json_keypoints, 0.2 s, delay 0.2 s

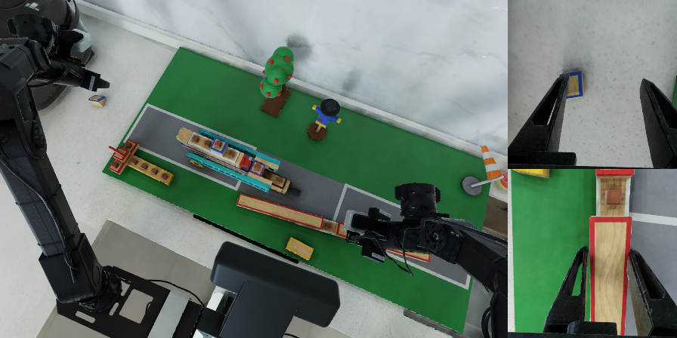R 300 -188 80, -4 41 -91, 100 6 -2, 31. L 444 577 107, 45 6 -89, -1 -100 -7, 54. Camera 179 19 740, 27 10 -96, 35 -94 0
{"right": {"points": [304.6, -237.3, 189.0, 274.6, -189.9, 79.9, 325.4, -186.8, 79.1]}, "left": {"points": [390.3, 570.6, 214.5, 443.4, 540.6, 104.8, 444.4, 614.4, 110.0]}}

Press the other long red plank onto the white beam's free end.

{"right": {"points": [304.6, -237.1, 189.2, 290.0, -188.7, 79.9, 310.0, -187.5, 79.6]}, "left": {"points": [371.5, 597.5, 185.6, 425.2, 568.1, 75.9, 416.5, 642.5, 77.2]}}
